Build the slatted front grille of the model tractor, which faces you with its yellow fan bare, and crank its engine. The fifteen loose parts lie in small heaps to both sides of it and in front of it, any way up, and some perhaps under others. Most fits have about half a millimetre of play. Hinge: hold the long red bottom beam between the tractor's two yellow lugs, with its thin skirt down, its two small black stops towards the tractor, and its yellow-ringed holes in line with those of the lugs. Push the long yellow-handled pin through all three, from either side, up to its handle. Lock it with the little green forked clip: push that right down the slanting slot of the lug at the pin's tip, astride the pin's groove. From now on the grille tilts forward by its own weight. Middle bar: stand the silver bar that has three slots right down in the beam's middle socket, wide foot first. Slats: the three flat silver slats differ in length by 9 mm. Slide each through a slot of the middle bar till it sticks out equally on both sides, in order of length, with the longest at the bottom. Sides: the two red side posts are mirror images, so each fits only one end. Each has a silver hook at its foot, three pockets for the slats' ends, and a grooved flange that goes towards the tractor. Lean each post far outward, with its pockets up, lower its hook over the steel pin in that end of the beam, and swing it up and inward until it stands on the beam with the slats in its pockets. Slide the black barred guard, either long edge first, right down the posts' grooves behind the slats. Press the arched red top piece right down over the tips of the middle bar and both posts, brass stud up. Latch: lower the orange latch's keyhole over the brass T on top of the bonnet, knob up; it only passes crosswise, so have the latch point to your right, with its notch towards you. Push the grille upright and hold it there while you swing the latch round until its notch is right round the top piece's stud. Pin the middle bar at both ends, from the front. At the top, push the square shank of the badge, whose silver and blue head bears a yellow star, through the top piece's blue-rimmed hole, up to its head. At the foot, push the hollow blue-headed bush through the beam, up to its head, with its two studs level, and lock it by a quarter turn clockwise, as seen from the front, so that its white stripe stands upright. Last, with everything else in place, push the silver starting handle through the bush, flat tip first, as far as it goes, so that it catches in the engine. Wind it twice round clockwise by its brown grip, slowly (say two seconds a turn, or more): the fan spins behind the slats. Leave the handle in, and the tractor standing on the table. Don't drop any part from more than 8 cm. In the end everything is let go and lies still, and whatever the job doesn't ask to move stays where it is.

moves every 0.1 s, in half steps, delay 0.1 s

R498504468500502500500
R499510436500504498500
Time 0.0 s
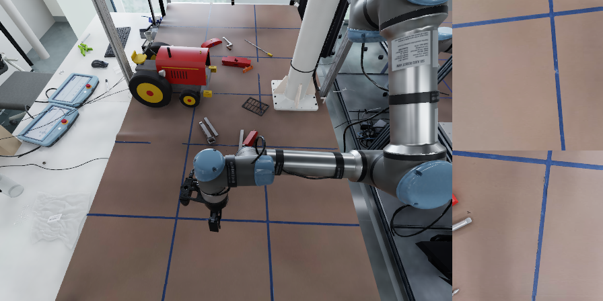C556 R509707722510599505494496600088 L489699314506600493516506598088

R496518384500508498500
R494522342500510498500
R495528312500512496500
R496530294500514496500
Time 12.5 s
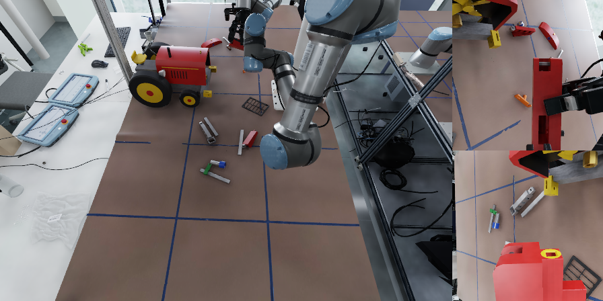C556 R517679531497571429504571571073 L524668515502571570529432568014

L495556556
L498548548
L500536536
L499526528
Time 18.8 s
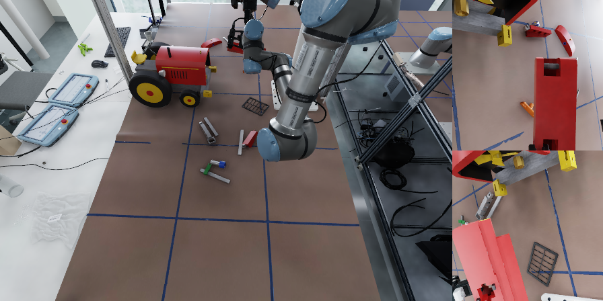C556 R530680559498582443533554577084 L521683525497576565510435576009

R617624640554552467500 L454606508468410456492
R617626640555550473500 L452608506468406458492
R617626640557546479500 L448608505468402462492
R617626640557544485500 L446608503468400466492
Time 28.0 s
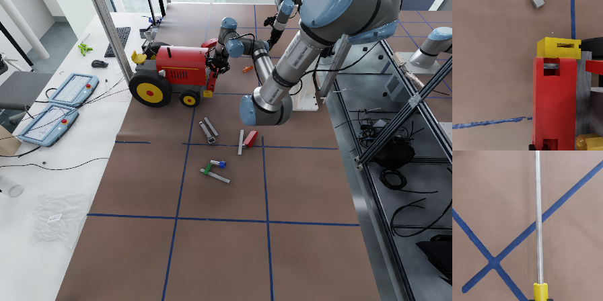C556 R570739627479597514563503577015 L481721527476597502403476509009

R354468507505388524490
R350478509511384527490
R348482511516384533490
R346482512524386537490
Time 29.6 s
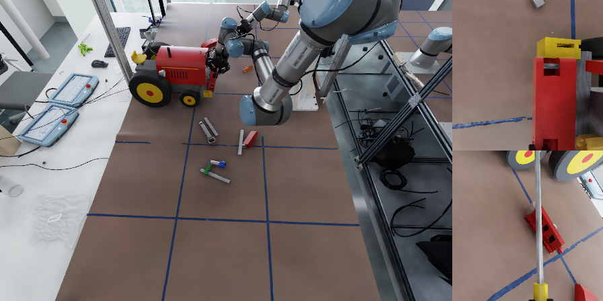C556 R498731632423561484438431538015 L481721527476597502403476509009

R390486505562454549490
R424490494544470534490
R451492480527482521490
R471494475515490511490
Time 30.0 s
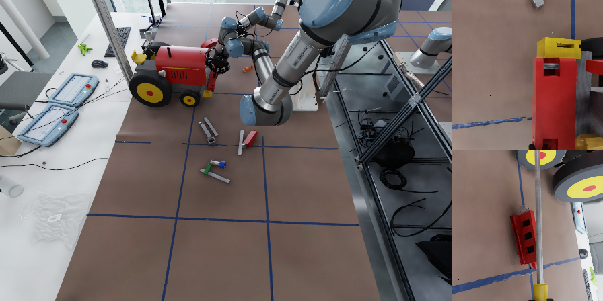C556 R486729632415550483448415509015 L481721527476597502403476509009

R485496473506496506490
R491498478
R495498486
R498500490
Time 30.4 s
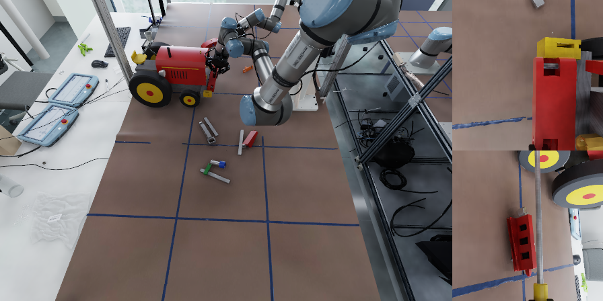C556 R484729630414548483450414505015 L481721527476597502403476509009

R498500494
R500500494
R500500496
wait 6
R500500500502500500490
R500500498
R500500496
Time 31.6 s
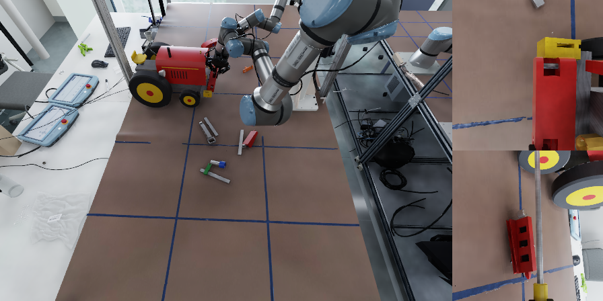C556 R484729629414548483450413505015 L481721527476597502403476509009

R500500494
R500500492
R500500492
R500500492
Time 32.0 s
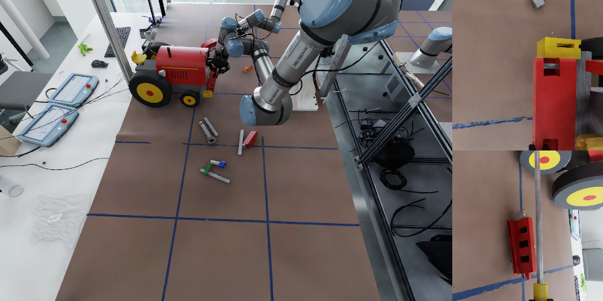C556 R484729628414549483450413505015 L481721527476597502403476509009

R500500492
R500500492
R498500492
R498500492
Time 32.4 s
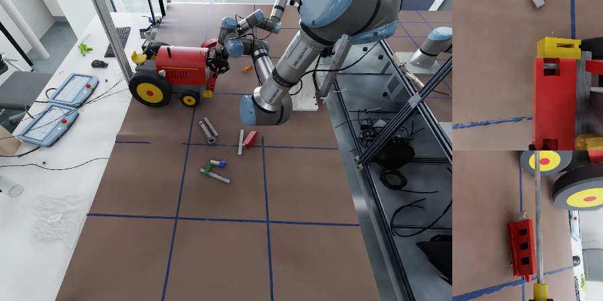C556 R484729627414549483450413504015 L481721527476597502403476509009

R498500492
R500500492
R500500492
R500500492
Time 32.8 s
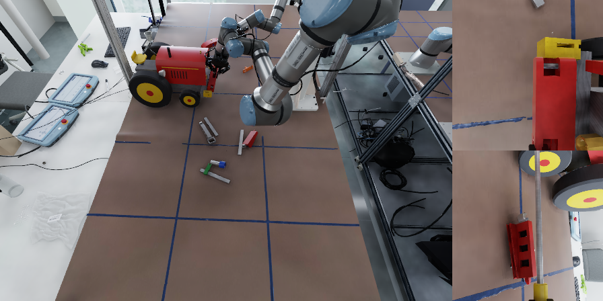C556 R484729626414548483450413505015 L481721527476597502403476509009

R500500492
R500500492
R500500492
R500500492
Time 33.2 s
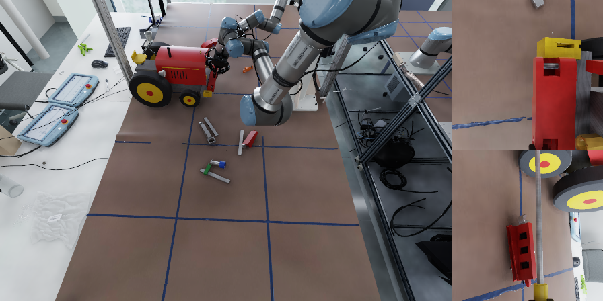C556 R484729625414549483450413504015 L481721527476597502403476509009

R500500492
R500500492
R500500494
hold
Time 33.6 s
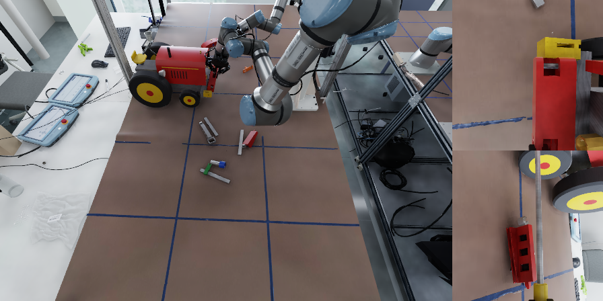C556 R484729624414549483450413504015 L481721527476597502403476509009

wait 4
R500500494
R497500488
R497500482
R497500478
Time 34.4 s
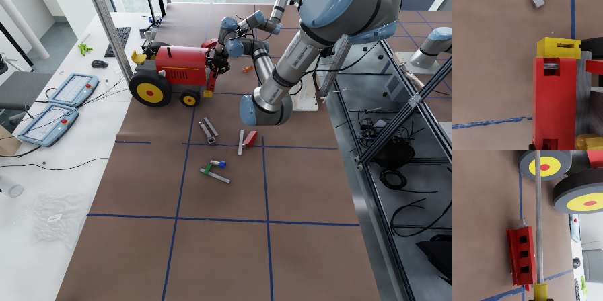C556 R484729623414549483450413505015 L481721527476597502403476509009

R497500476
R497500474
R497500474
R498500468
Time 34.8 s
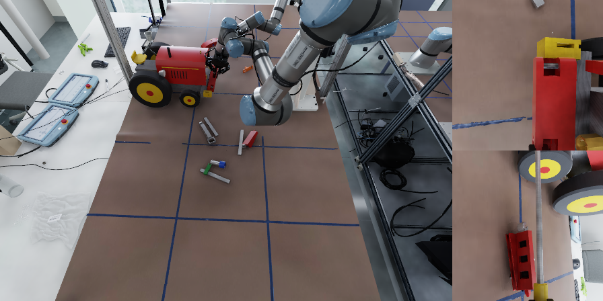C556 R483729622414548484450413504015 L481721527476597502403476509009

R500500500500500500490
R500500500
R502500504
R502500504
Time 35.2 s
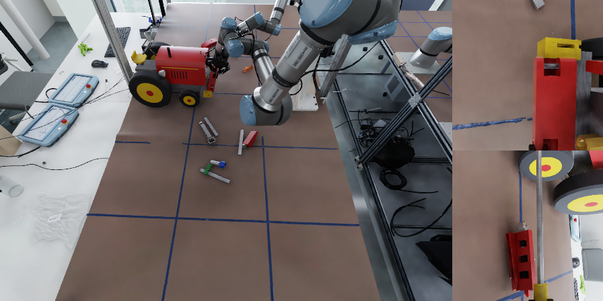C556 R483729621414548485451413504015 L481721527476597502403476509009

hold
hold
hold
hold
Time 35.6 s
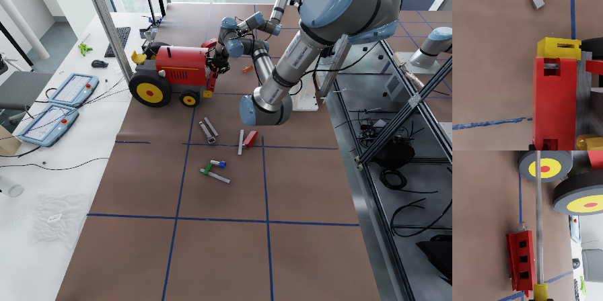C556 R483729621414548484450413504015 L481721527476597502403476509009

L502498502
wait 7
R502496500
R504494500
R504494494
R503494486
R501496476
R501496472
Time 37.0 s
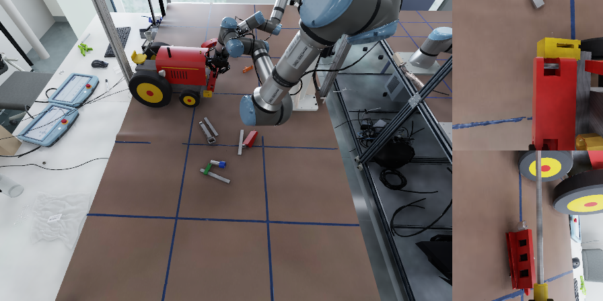C556 R483729622414549485450413504015 L481721527476597502403476509009

R498498466
R500498462
R500496458
R500500500500500500490
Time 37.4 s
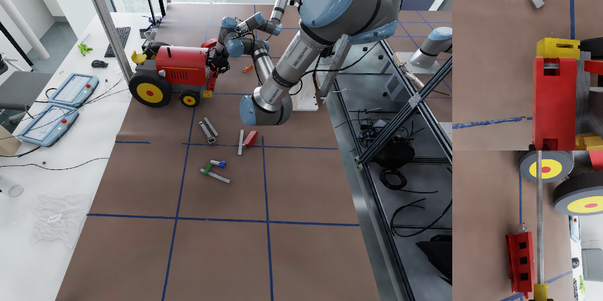C556 R483729620414548486451413503015 L481721527476597502403476509009

R500500500
R500500506
R500500508
R500500508
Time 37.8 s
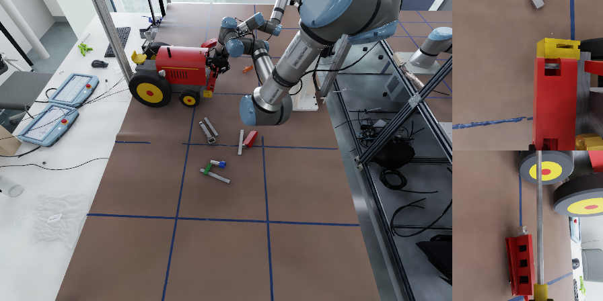C556 R483729620414548485451413503015 L481721527476597502403476509009

R500500504
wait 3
L502502500
L504504500
L504504500
L504504500
L504504498
L504504498
L502506498
L502506498
L502506498
L502506498
L502506498
L502506498
L504508498
L504510498
L504510498
L504510498
L504510498
L504510498
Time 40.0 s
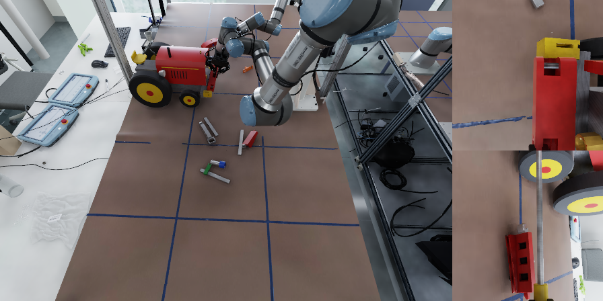C556 R483729620414548485451413503015 L481721527475597502404475509009

L504508498
L504508498
L504508498
L504508498
L504508498
L504508498
L504508498
R502498500 L504508498
R506498500 L504508498
R506498494 L504508498
R503498488 L504508498
R501500482 L504508498
R501500476 L504508498
R499500470 L504508498
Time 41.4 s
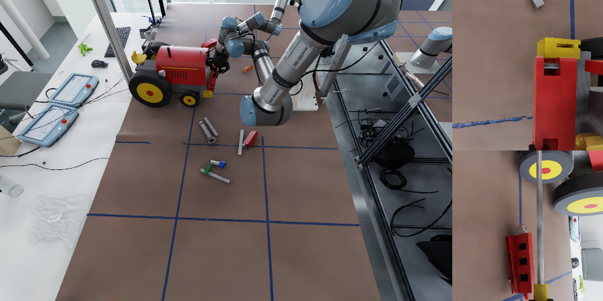C556 R483729620414548486451413503015 L481721527475597502404475509009

R500500500 L504508498
R500500500500500500490 L504508498
R499502518 L502508498
R499504518 L502508498
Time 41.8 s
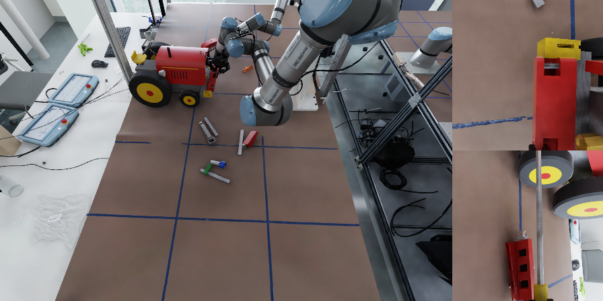C556 R483728618414548485451413503015 L481721527475597502404475509009

R497502514 L502508498
R498502510 L504508498
R498502510 L504508498
R498502508 L504506498
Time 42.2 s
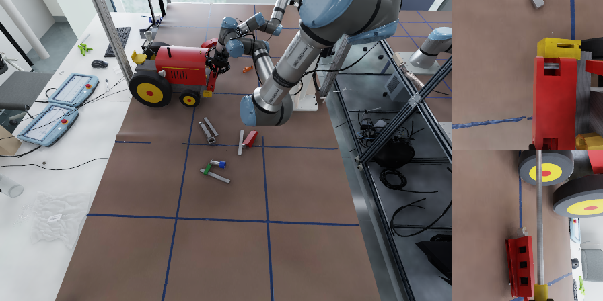C556 R483729619414548486451413503015 L481721527475597502404475509009

R498502506 L504506498
R498502504 L504506498
L504506498
L504506498
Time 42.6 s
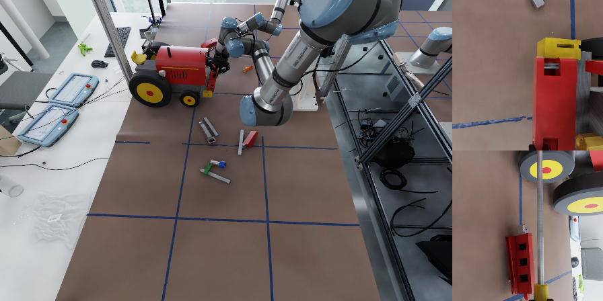C556 R483729620413548487451413503015 L481721527475597502404475509009

L504506498
L504506498
L504508498
L504508498
L504508498
L504508498
L504508498
L504508498
L504508498
L504508498
L504508498
L504508498
L504508498
L504508498
L504508498
L504508498
L504508498498500500492
L504508498496498500492
L504508498
L504508498
L504508498
L504508498
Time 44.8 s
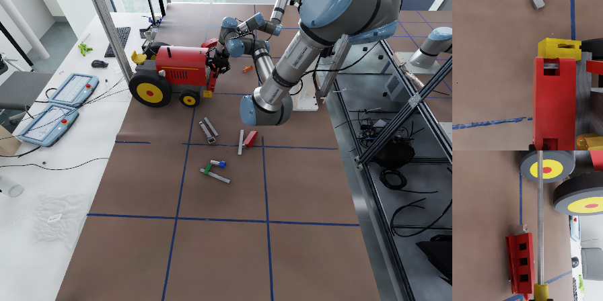C556 R483729620414548486451413503015 L481721527475597501404475509009

L504508498
L504508498
L504508498
L504506498
L504506498
L504506498
R504498500 L502506498
R506496500 L502506498
R506496492 L502506498
R503498488 L502506498
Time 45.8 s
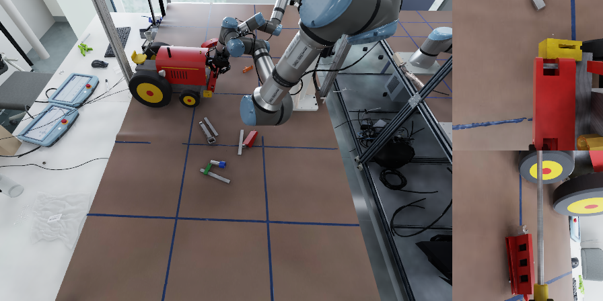C556 R483729619414548486451413503015 L481721527475597501404475509009

R501500482 L502506498
R501500478 L502504498
R499500474 L502504498
R499500472
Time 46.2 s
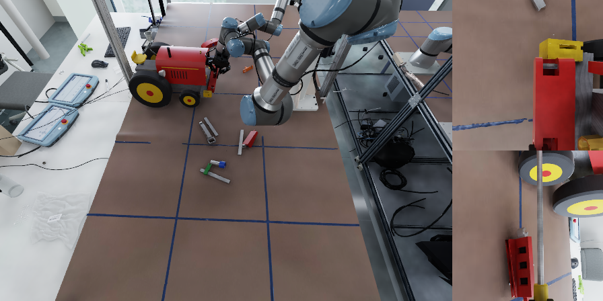C556 R483728617413548487451413503015 L481721527475597500404475509009

R499500470
R497500470
R497502474
R497502472
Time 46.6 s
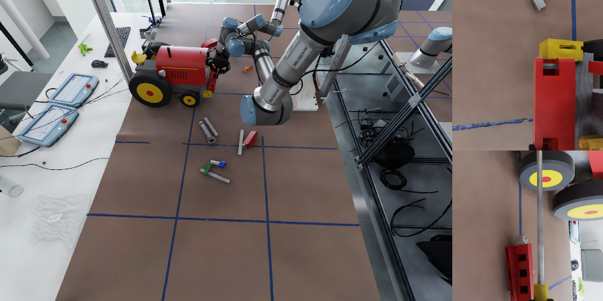C556 R483728614413548487451413503015 L481721527475597500404475509009

R499502470
R499502472
R499502470
R498500468
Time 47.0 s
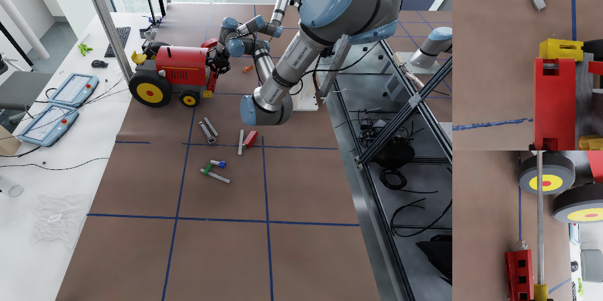C556 R482728612413548487451413502015 L481721527475597500404475509009

R500500500
R500500500500500500490
R500500506
R500500508
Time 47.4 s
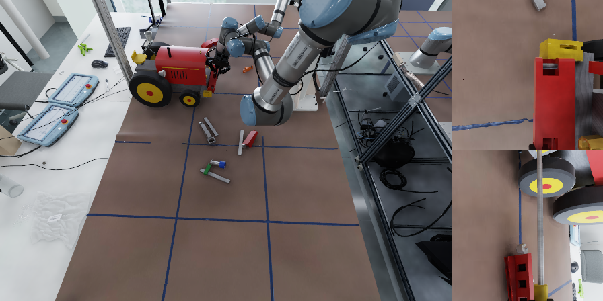C556 R482728610413548487451413503015 L481721527475597500404475509009

R500500510
R500500508
R500500508
R500500506
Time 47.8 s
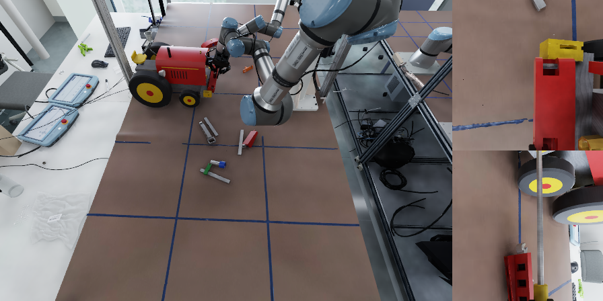C556 R482728610413548487451413503015 L481721527475597500404475509009

R500502504
hold
hold
hold
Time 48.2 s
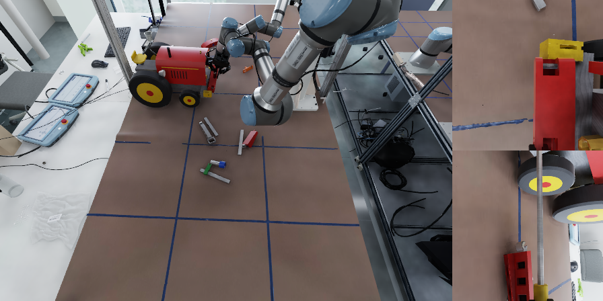C556 R482728611413548487451413502015 L481721527475597500404475509009

hold
L500500500498502500492
L500498500496502500492
hold
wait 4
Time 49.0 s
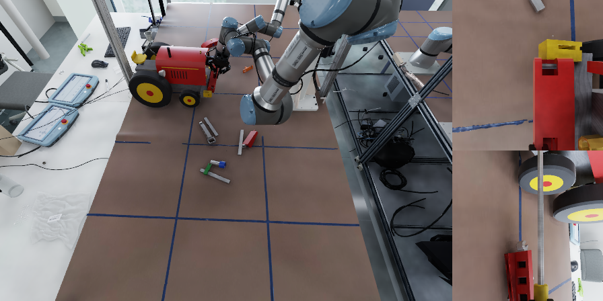C556 R482729611413548487451413502015 L481721527475597499404475510009

hold
hold
L498500502
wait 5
L500498500
hold
hold
hold
hold
L498496500
L498494500
L498494500
L498494500
L498496498
L498496498
hold
hold
hold
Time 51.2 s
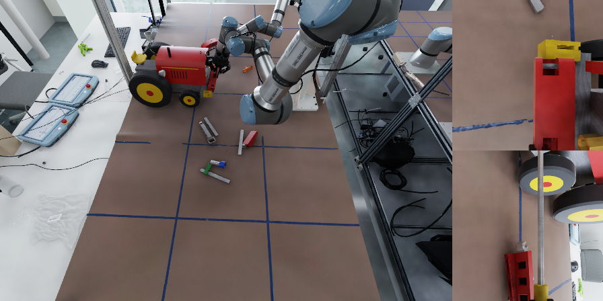C556 R482729611413548487451413502015 L481721527475597499404475510009

hold
hold
L500504498
L500504498
L500504498
L500504498
L500504498
L500504498
L500504498
L500504498
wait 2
R498500494
R497500486
R497500480
R497500474
